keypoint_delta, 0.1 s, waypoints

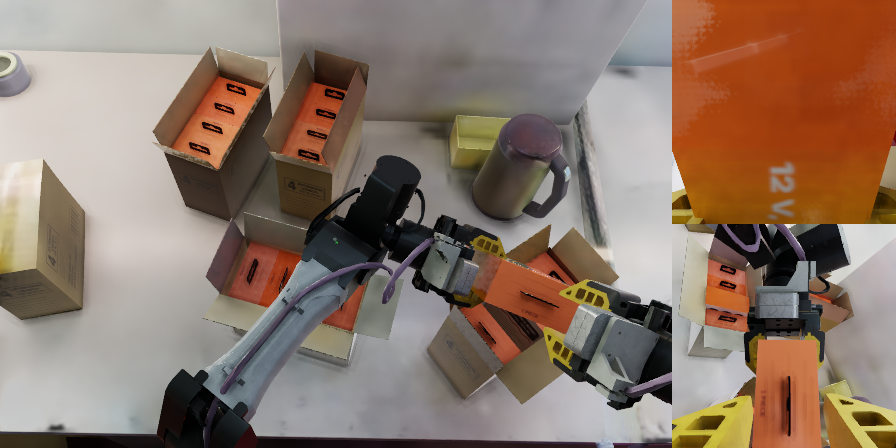R 251 525 187, -61 48 63, 33 -58 75, 37. L 222 644 285, 94 15 -31, -34 53 -78, 45. Camera 1022, 3 87 48, 100 -3 0

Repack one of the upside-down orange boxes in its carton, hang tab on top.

R500498498501496504498501497 L499495499501496503497497493
